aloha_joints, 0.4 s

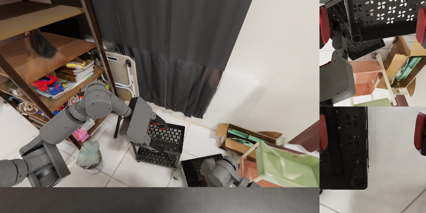R joints 101 -94 49 72 5 -82 -60, 351 -275 82, 1 1 -100, -99 -17 -1, 106. L joints -125 -97 144 -95 -33 90 -142, 527 -13 415, 13 -48 -87, 94 -23 26, 106. Torso joints 159. Base. Camera 135 -1 1093, 68 0 -73, 0 -100 0
[-2.187, -1.692, 2.522, -1.663, -0.578, 1.575, -2.480, 1.00, 1.769, -1.636, 0.852, 1.263, 0.082, -1.438, -1.042, 1.00, 0.159, 0.000, 0.000, 0.000]

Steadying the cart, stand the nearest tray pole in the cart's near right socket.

[-2.187, -1.692, 2.522, -1.663, -0.578, 1.575, -2.480, 1.00, 1.794, -1.638, 0.859, 1.301, 0.091, -1.500, -1.042, 1.00, 0.159, 0.000, 0.000, 0.000]
